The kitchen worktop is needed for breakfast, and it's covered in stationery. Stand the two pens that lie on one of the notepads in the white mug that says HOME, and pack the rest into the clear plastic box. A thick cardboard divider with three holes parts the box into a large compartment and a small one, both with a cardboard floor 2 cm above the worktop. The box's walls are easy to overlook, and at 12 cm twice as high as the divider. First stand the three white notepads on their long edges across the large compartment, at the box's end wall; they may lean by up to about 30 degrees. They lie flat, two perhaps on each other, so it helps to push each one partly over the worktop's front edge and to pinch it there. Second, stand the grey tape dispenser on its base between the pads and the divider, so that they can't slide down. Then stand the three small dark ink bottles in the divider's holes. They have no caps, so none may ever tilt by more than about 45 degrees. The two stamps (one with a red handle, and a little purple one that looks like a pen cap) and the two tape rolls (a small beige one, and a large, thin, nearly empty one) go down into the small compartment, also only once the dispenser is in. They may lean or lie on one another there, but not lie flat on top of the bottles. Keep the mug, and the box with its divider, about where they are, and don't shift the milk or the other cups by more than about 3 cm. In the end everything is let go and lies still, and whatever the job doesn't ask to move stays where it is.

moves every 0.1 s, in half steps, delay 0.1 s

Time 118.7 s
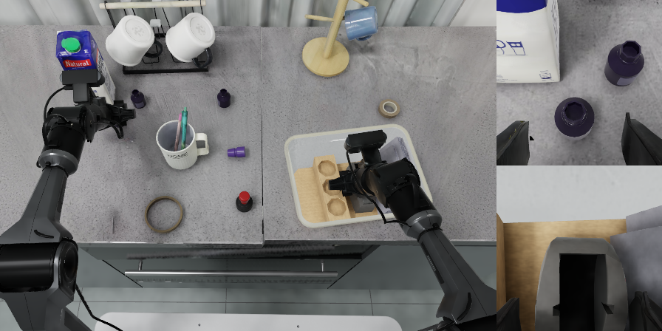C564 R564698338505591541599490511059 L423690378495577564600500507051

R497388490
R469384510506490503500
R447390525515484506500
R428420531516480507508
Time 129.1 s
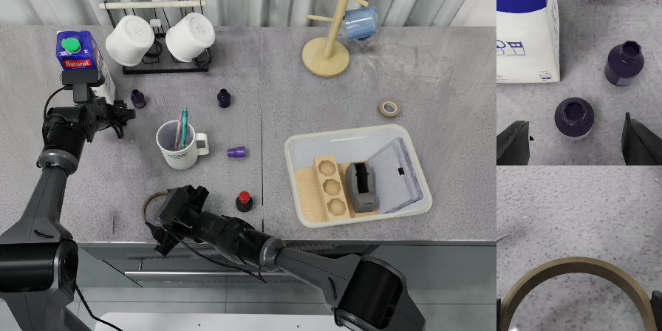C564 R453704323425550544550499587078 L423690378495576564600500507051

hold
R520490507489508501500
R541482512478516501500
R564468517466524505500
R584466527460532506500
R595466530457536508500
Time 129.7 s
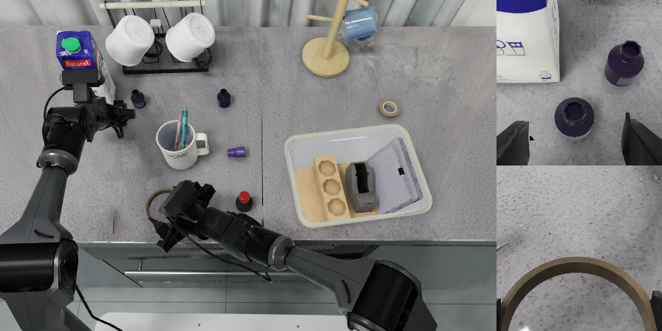C564 R458698324427552544556509582078 L423690378495576564600500507051

R595466527457538508500
R591470523457536510500
R588476522457538510500
R585482521459536509500
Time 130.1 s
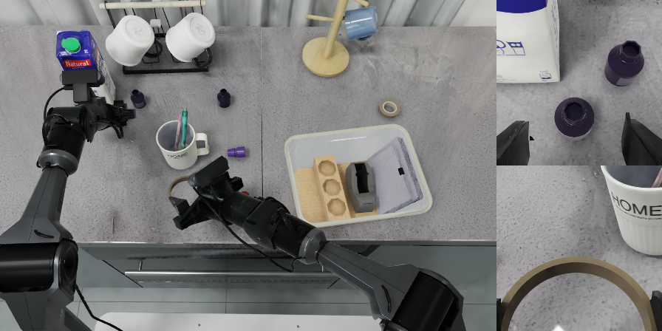C564 R472688328432556547570530565078 L423690378495576564600500507051

R584486519457538510500
R580488517458536512500
R577488514458536512500
R571490513459536514500
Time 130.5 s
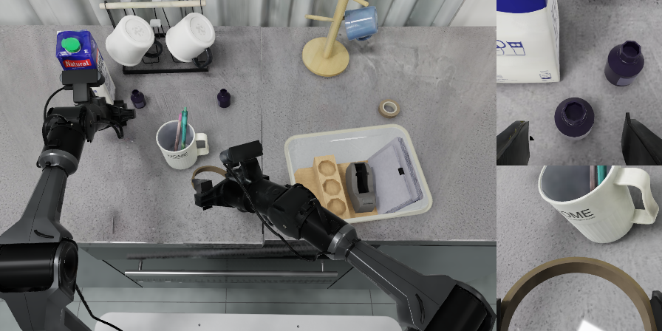C564 R485680331437560549578546543078 L423690378495576564600500507051

R569490512459538514500
R569488512460538515500
R566490511460536515500
R565490510460536515500
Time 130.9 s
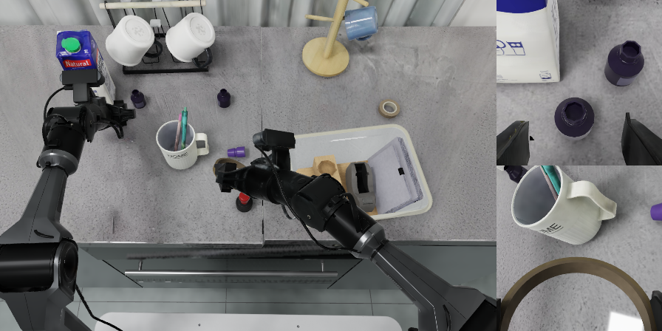C564 R496674332441563551578560518078 L423690378495576564600500507051

R561492507459536516500
R560494505459536516500
R559496504460536518500
R558498502460536518500
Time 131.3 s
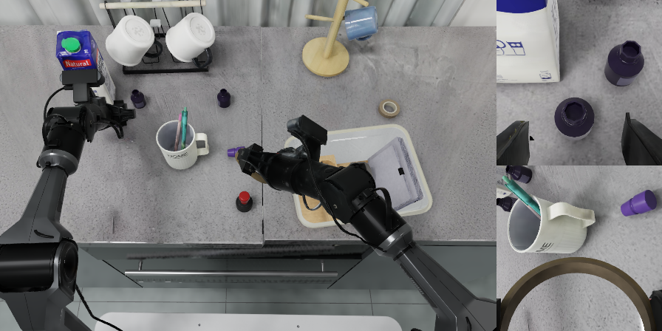C564 R506667333444565552572569492078 L423690378495576564600500507051

R556498501460536518500
R554498498458536519500
R553500496457536517500
R552504494457536517500
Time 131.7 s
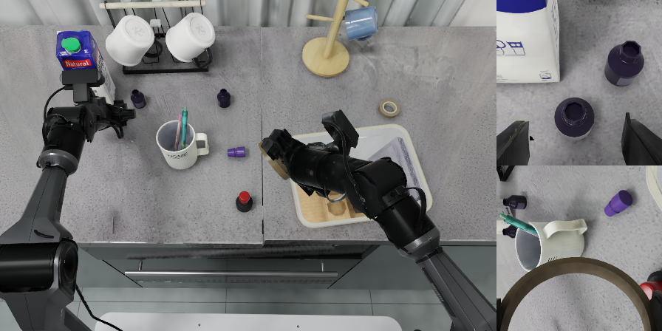C564 R515661332446566552559574467078 L423690378495576564600500507051

R549506493457536517500
R548510491458536519500
R546512492456536520500
R544516496458534519500
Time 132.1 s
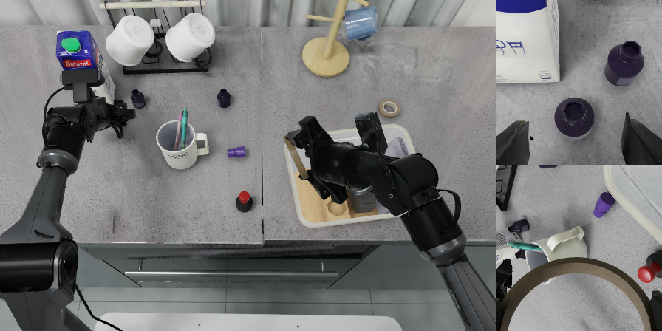C564 R524656330449568552541573445078 L423690378495576564600500507051

R539518501458534519500
R534540515458532515500
R529562527456530511500
R519594533455522505500
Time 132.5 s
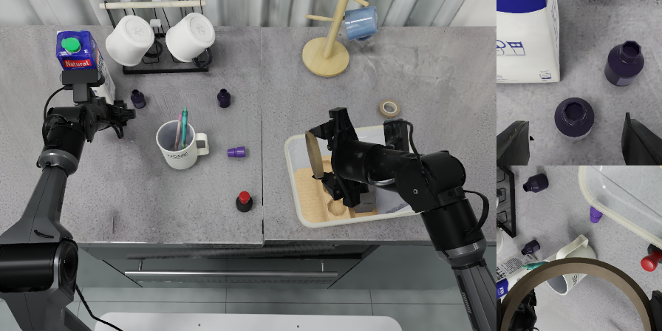C564 R530653330452570552523568431078 L423690378495576564600500507051

R509620536453516499500
R501622531457510497500
R500630521457506492500
R502634512459504488500
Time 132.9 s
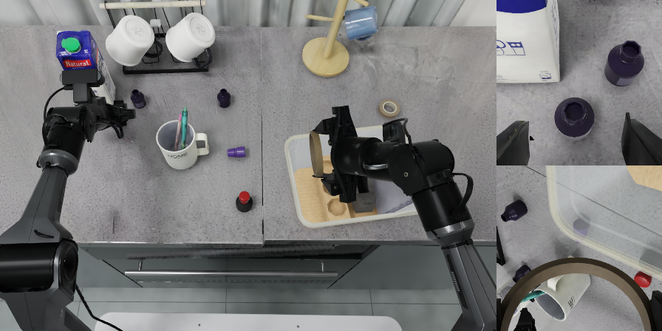C564 R533661334455576547514558420078 L423690378495576564600500507051

R502628508461502487500
R497630504463500487500
R493626499464498488500
R492616498466498489500
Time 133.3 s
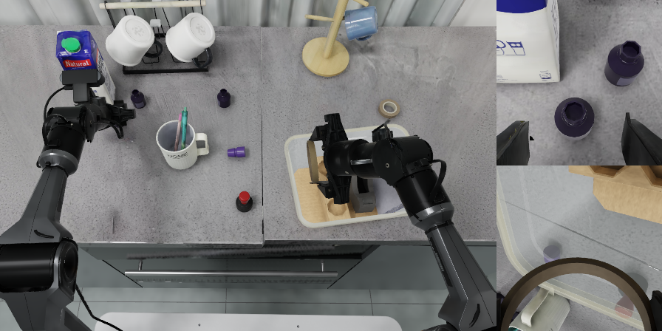C564 R534674336460583538514547413079 L423690378495576564600500507051

R491606496472500491500
R493596495476500493500
R494588494478500494500
R494582494478498494500
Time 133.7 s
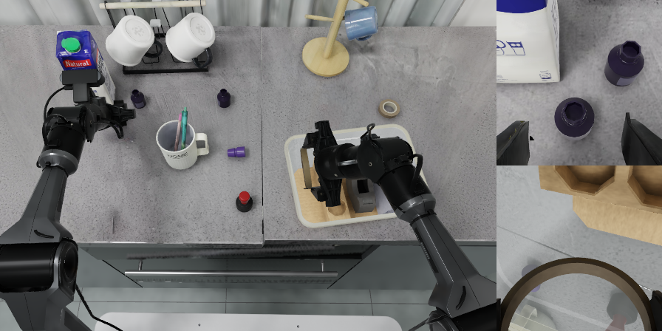C564 R532685337462587533515541410079 L423690378495576564600500507051

R497572490478498494500
R498568488478498494500
R500566484478498494500
R500568484478498494500
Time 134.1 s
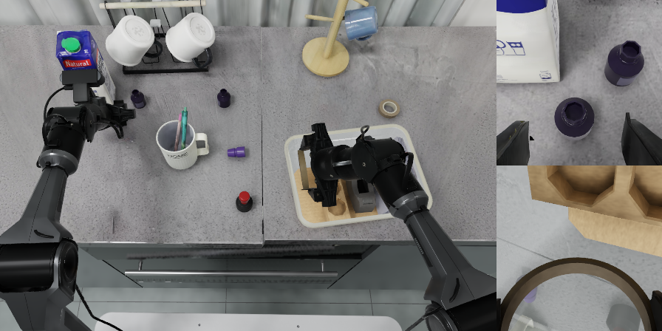C564 R531689338463587532515539409079 L423690378495576564600500507051

R502570483478496494500
R502570483478496494500
R501564481478496494500
R501556481479496496500
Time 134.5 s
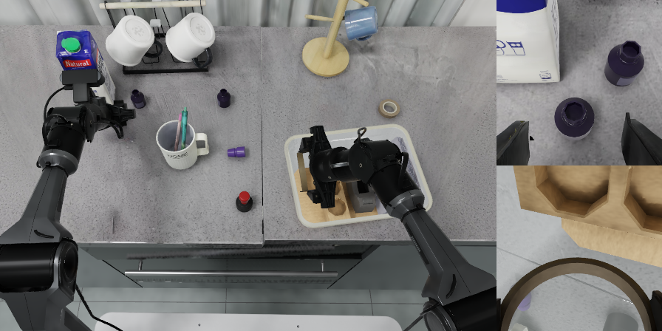C564 R531692338464588531515538409079 L423690378495576564600500507051

R501552481481496495500
R501550481481496495500
R500550479481496495500
R501550481479496496500
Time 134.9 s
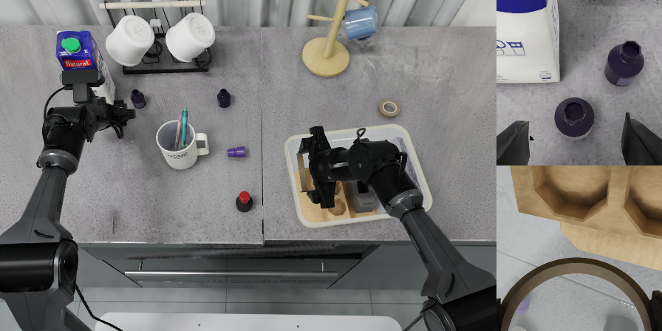C564 R531693338464588530515538409079 L423690378495576564600500507051

R501542481482496496500
R500526484487498498500
R499512487493498499500
R500504491
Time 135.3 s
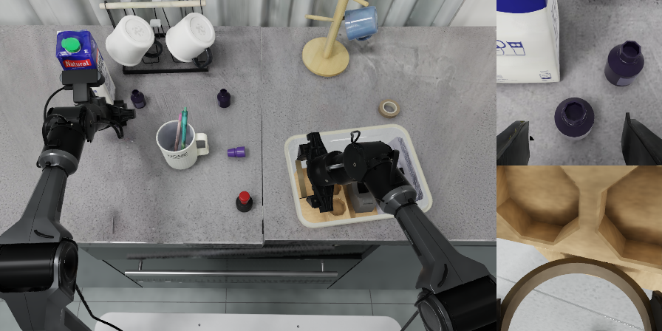C564 R531698337465591524517532407079 L423690378495576564600500507051

R500500496
hold
hold
hold
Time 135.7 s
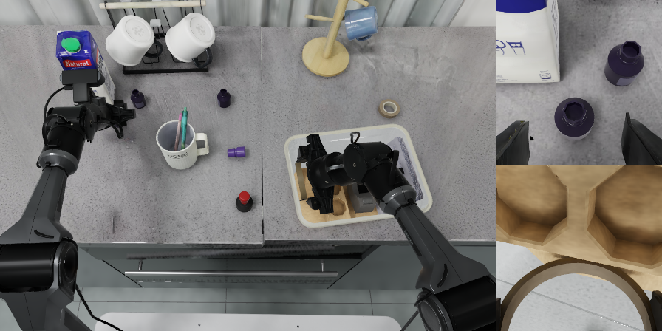C564 R531699336465591523517530406079 L423690378495576564600500507051

hold
R498498501500500500514
R500498500500500500513
R500498500500500500508
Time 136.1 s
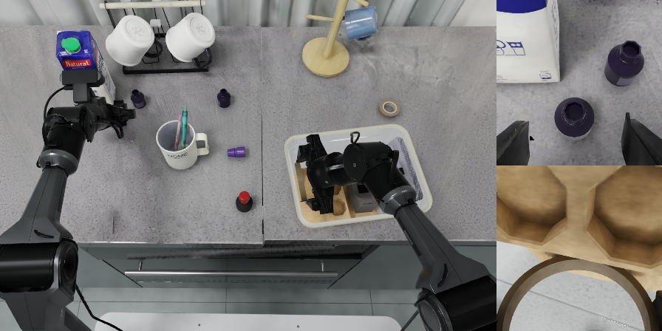C564 R531699336465591522517530406086 L423690378495576564600500507051

R501498502
hold
hold
R503470494
R507440484
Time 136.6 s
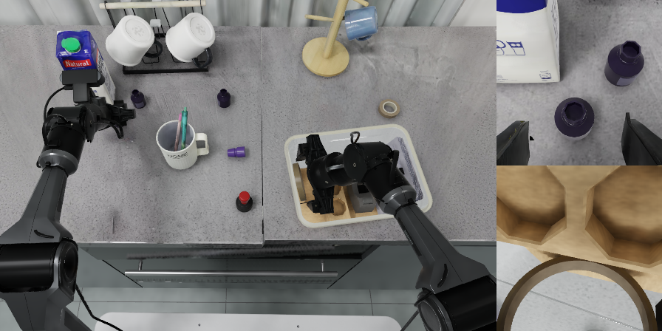C564 R531698336465591522518529406090 L423690378495576564600500507051

R512406489512500505500
R517382497524502510500
R509388509533490506500
R499400514536478503500
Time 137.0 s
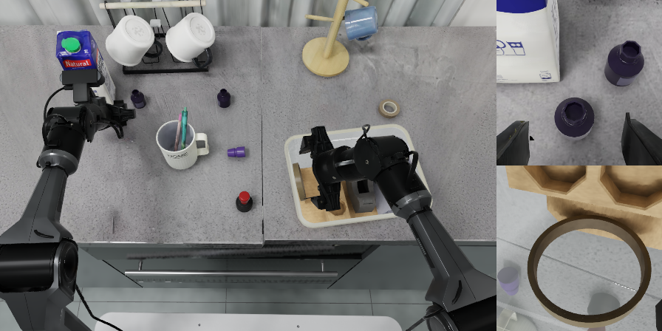C564 R532685334462588527518536409090 L423690378495576564600500507051

R484426516536468494494
R478442519533464489494
R472452520532460484493
R470458519531458482500
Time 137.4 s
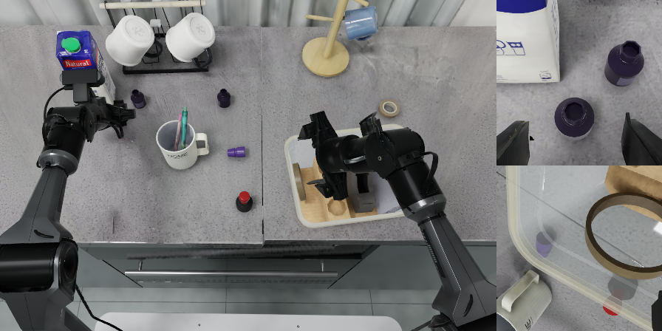C564 R529673337458584535534551421085 L423690378495576564600500507051

R471470521530460481494
R470478519529460479500
R470484517529460479495
R472486516528460477500
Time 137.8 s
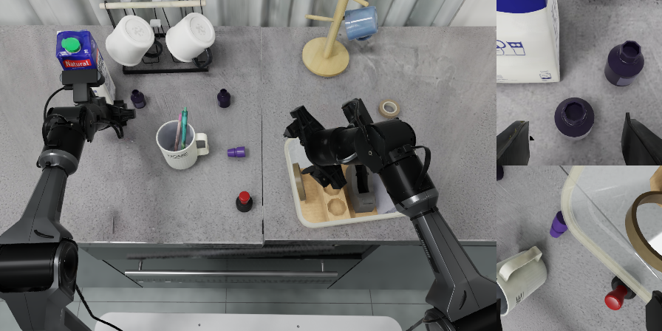C564 R524668338457582537556556439078 L423690378495576564600500507051

R473490513527460478500
R473492513527460478500
R472494511527460478495
R473496508527460478495
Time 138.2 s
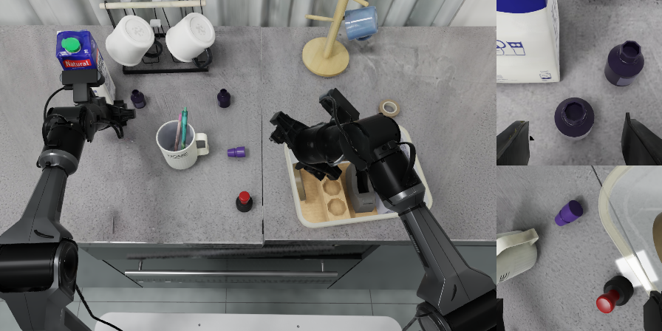C564 R519667339457583536572555458076 L423690378495576564600500507051

R473498508527460478494
R474500507526460476500
R473502506526460476500
R475504505526460476500
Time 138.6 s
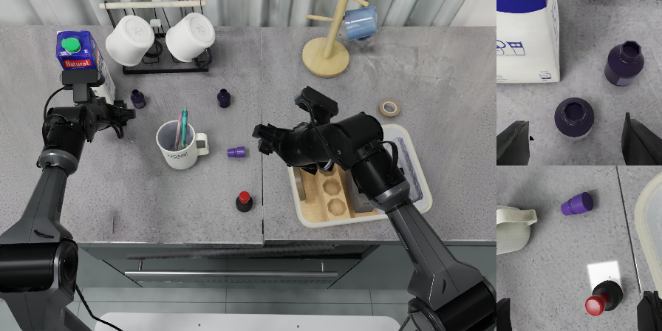C564 R514669338459584534587548486069 L423690378495576564600500507051

R474506503526460476495
R476508502524460477495
R476510502524460477495
R478512501524458477500
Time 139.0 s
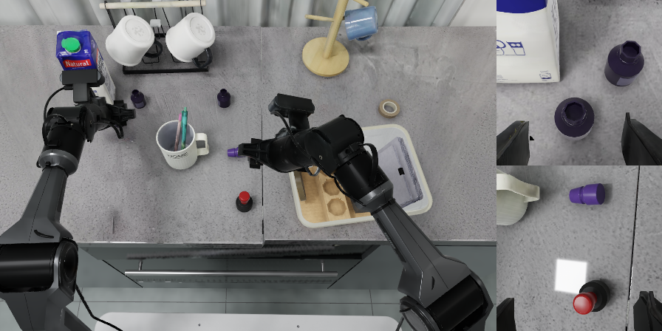C564 R509672336461586532592537512064 L423690378495576564600500507051

R479514500523458476495
R481518499521458477500
R482524496520460478494
R484526493519460476500
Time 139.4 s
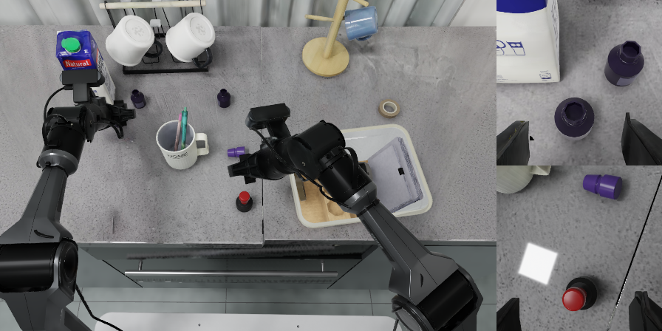C564 R505676334465589529590524537058 L423690378495576564600500507051

R487534489516460475494
R490538490516460475500
R495526496513472482500
R499522498510478485500
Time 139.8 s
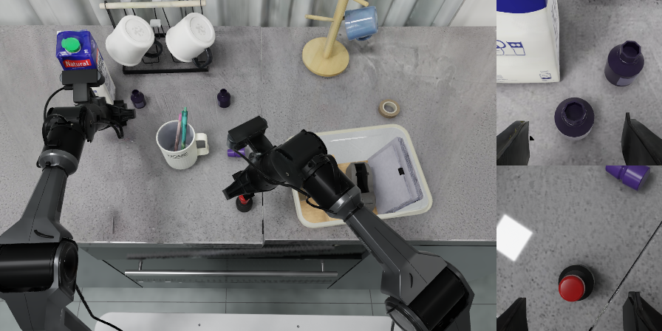C564 R503682330470592525581511558052 L423690378495576564600500507051

R499520498509482488500
R502520499509482488500
R502520499509486491500
R502512503508490493500
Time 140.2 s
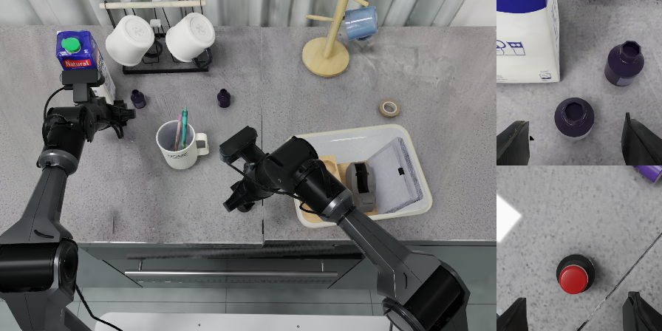C564 R502686328473594522574505567052 L423690378495576564600500507051

R500510504509492495494
R500508504509492495494
R502510503508492493500
R502510503508492493500
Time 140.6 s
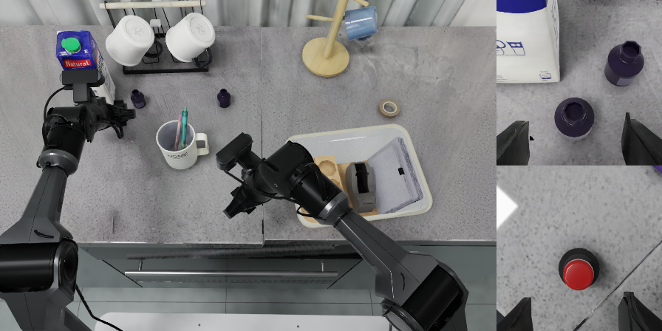C564 R502688326475595521571503570047 L423690378495576564600500507051

R501506506507494496500
R503504510507496496500
R504500511506498499500
R504498511506500499500
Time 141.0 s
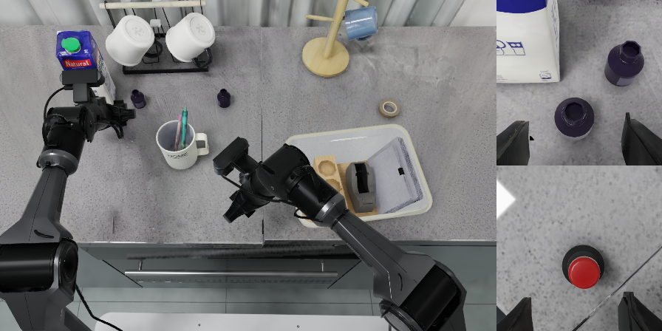C564 R501689325476595520568502573047 L423690378495576564600500507051

R504498511507500501500
R503496510507500501500
R503496510506500499500
R502494508
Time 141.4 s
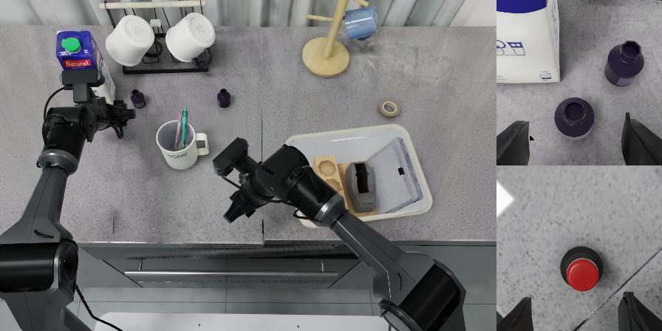C564 R501690326477595521568501573047 L423690378495576564600500507051

R502494503
R499494503
R498496501
R500496500
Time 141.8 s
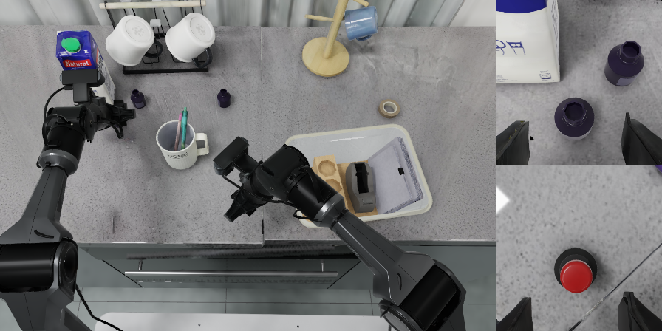C564 R502690326477595522568499573047 L423690378495576564600500507051

R500496500
hold
R500496500
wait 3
R492516507502502503500
R487532514506502506500
R489532513503502505500
R491538509
R494538506
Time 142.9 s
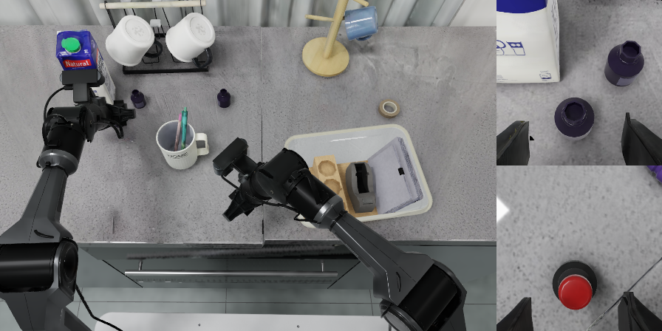C564 R500692328474593525568499573047 L423690378496576564600500507051

R496544505
R497538502
R498536501496500497500
R500534500
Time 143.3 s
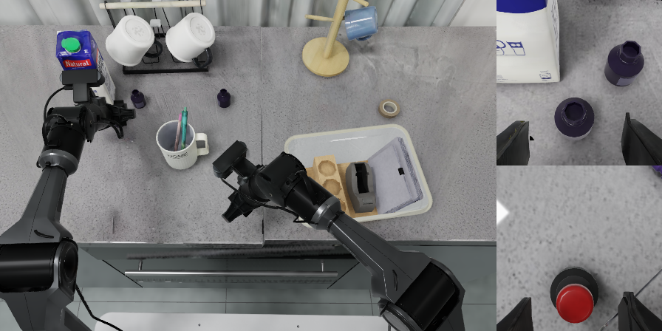C564 R500696329474593525568499573047 L423690378496576564600500507051

R499534498495500496500
R499536498495500496500
R499536498495500496500
R500532500495502496500
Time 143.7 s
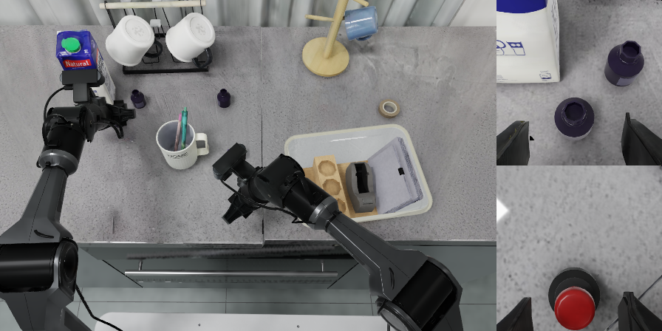C564 R500699329475594525568499573047 L423690378496576564600500507051

R500524500
R502520499
R502516499496500497460
R502516499496500497460
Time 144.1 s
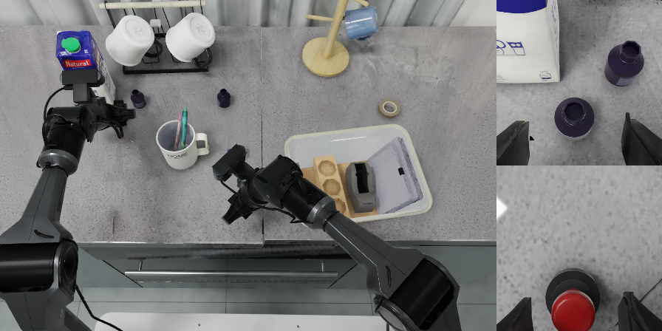C564 R500701329476594524569499573040 L423690378496576564600500507051

R502516499496500497468
R501514497496500497478
R501514497497500499478
R501512497497500499478
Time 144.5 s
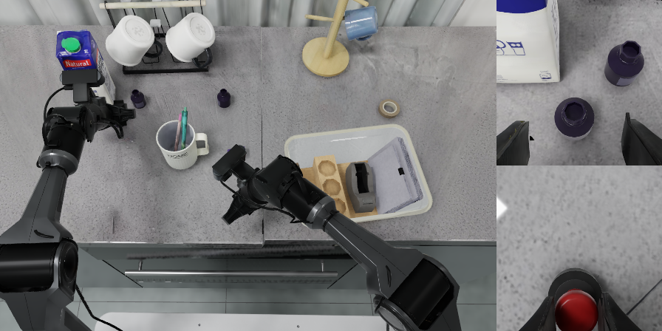C564 R500701329476594524569499573023 L423690378496576564600500507051

R501512497
R501512497
R501512497
R501512497
R501510497
R501510497
R503510496
R503510496
R506480494
R510448494496502497490
R519406505501508506490
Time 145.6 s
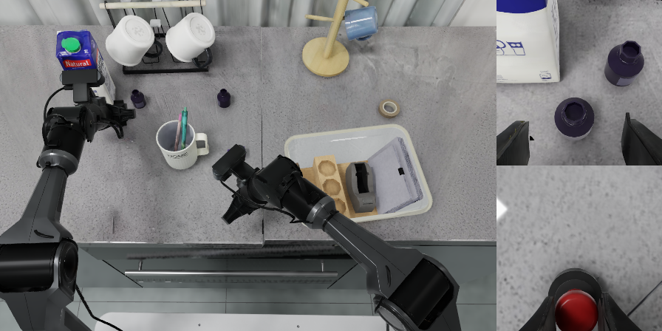C564 R500700329476594524569499573023 L423690378496576564600500507051

R525366520509516516490
R542342529517524527490
R556330531522528531490
R577338519520532532490
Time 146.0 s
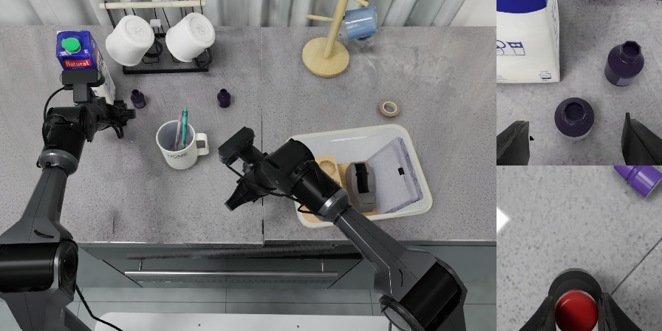C564 R503686332473592528574501568023 L423690378496576564600500507051

R590346509519534533490
R591376495516534528490
R585400484514530524490
R582420479510528522490
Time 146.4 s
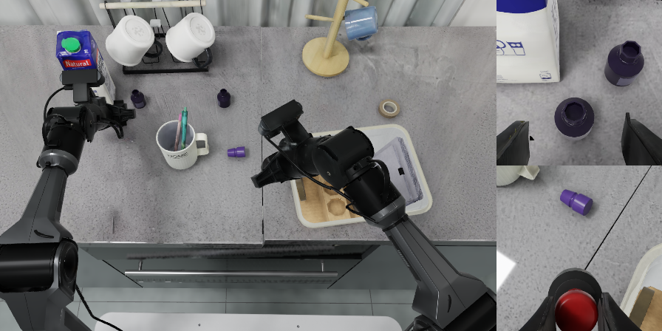C564 R517666334467585541584506554023 L423690378496576564600500507051

R557444484507520517490
R557466475503520514490
R561486466500520512490
R572496457497524511490
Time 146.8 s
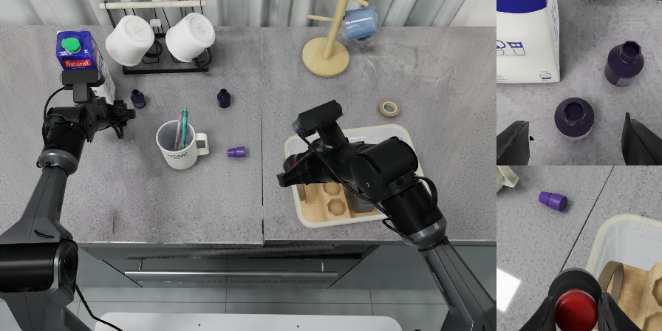C564 R527661330467582546589510545023 L423690378496576564600500507051

R551488472500518509490
R540506473497516506490
R537526472490514503490
R541544468485514502490
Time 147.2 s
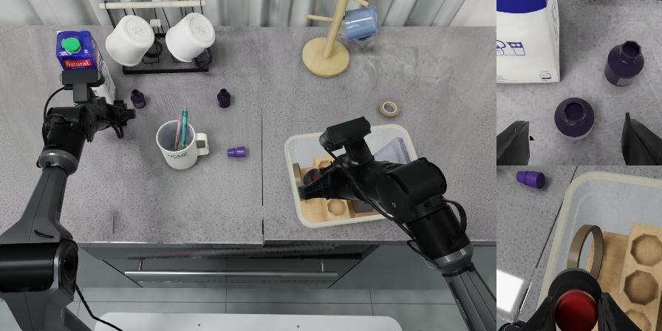C564 R536663324470584546592513536023 L423690378496576564600500507051

R528556480483512498490
R514566492478508494490
R504564503480506493490
R498570508477504492490
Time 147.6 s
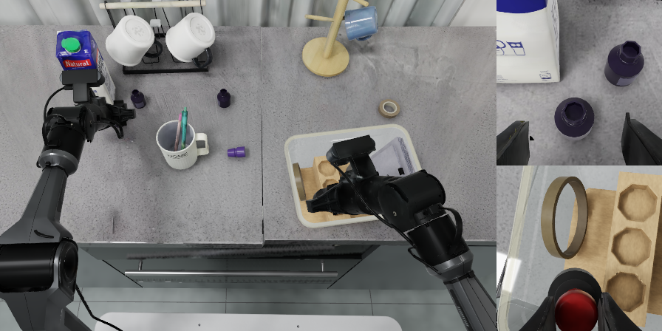C564 R541674319475589538594514531023 L423690378496576564600500507051

R494572510476504490490
R492564511481502490490
R492554511484502493490
R493544508490502494490
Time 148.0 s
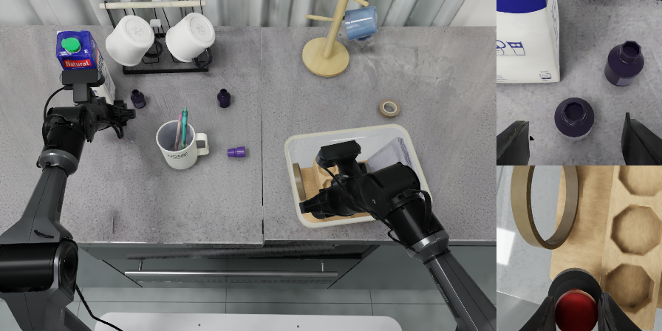C564 R541685320480595526595512528023 L423690378496576564600500507051

R493536508491502496490
R495530507494502497490
R497518506
R497514504496502497490
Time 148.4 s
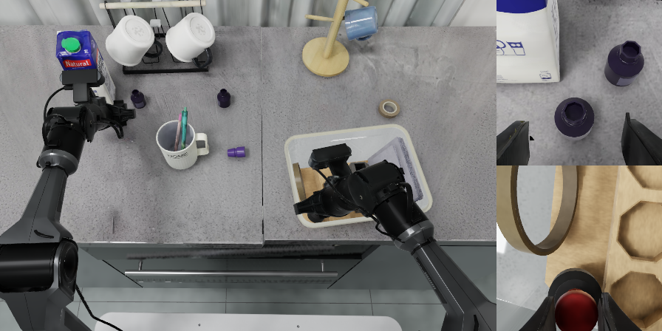C564 R540691320483596521596511527023 L423690378496576564600500507051

R497514504
R499516503
R499518503496500497490
R498518501
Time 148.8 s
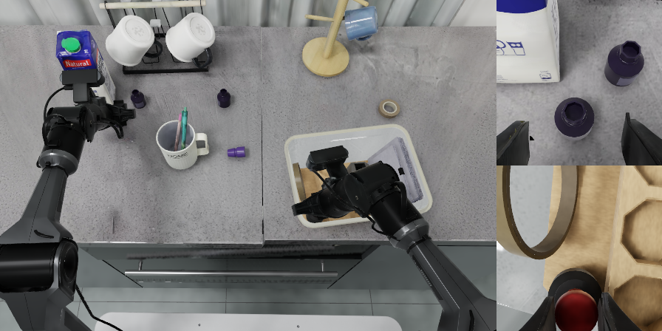C564 R539694320483597520596511527023 L423690378496576564600500507051

R498510501
R500508500
R500508500
R500508500
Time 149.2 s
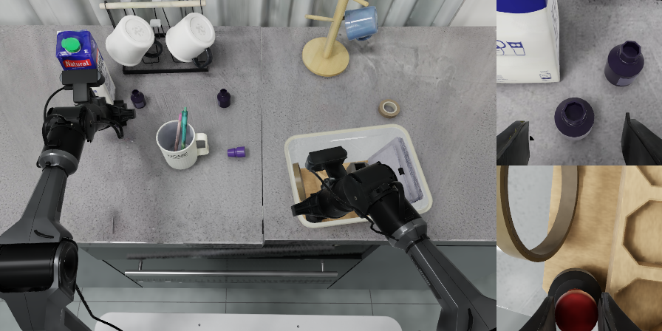C564 R539695320484597520596511527023 L423690378496576564600500507051

R500508500
R500508500
R500508500
R500508500
R500508500
R502508499496502497514
R500508500496502497508
R500508500497502499506
hold
R503490501
